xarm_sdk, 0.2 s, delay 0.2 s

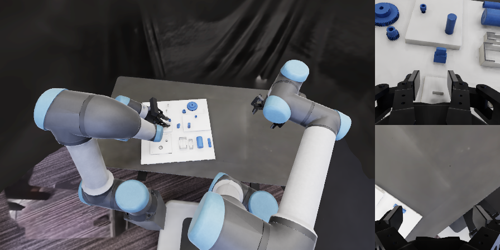R 334 -250 306, 0 2 -100, -68 -73 -1, 85. L 421 184 64, 16 -65 -74, -96 -28 4, 35. Camera -151 37 1080, 48 3 -87, 8 -100 1
right.set_servo_cartesian([334.1, -249.9, 305.9, -179.4, 0.6, -42.8])
right.set_gripper_position(849)
left.set_servo_cartesian([421.0, 184.3, 63.9, 176.9, -42.2, -71.8])
left.set_gripper_position(350)

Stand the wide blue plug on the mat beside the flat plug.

left.set_servo_cartesian([419.5, 179.7, 63.2, 178.0, -43.8, -75.7])
left.set_gripper_position(355)
